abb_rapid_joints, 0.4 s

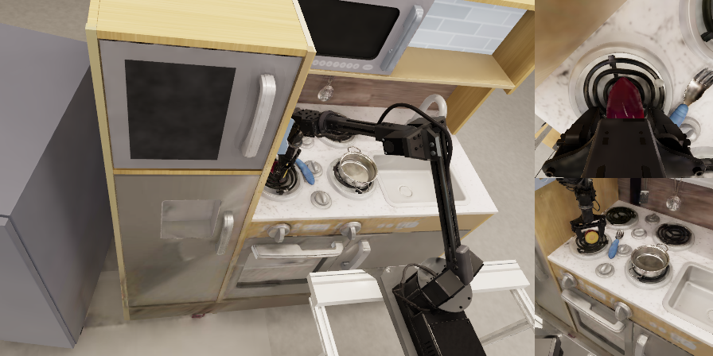R joints 27 44 -9 1 55 -21, 357 186 45, -1 -1 -100, 75 -67 -1, 50. Camera -188 505 767, 56 -29 -78, -19 -96 22
MoveAbsJ [27.5,43.5,-8.8,0.5,54.8,-21.3], vmax, fine, tool0;
g_MoveTo 50.2;

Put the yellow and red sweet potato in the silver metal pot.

MoveAbsJ [27.5,44.3,-8.3,0.4,52.5,-20.8], vmax, fine, tool0;
g_MoveTo 50.7;
